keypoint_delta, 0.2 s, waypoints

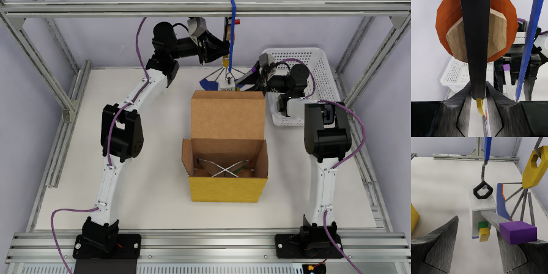R 101 757 644, -100 -5 3, 3 -4 100, 54. L 61 636 708, 99 -13 11, 12 13 -98, 18. Camera 954, -1 86 51, 100 1 0

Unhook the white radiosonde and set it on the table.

R492515505497490508504497517 L500498498497497520501502484
